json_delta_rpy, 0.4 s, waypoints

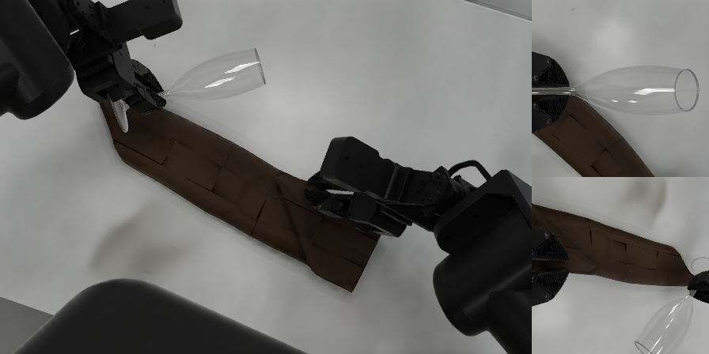R 297 -19 112, 3 57 -82, 100 -5 0, 9. L 354 244 94, 5 -32 -95, -82 -56 14, 8. Camera 144 4 966, 17 6 -98, 31 -95 0

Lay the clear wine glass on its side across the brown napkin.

{"right": {"position": {"x": -4.2, "y": -45.1, "z": -34.7}, "rotation": {"roll": 0.2, "pitch": 0.0, "yaw": 0.0}, "grip": 0.00}, "left": {"position": {"x": -41.7, "y": -10.2, "z": -0.1}, "rotation": {"roll": -3.7, "pitch": 3.1, "yaw": 10.4}, "grip": 0.00}}
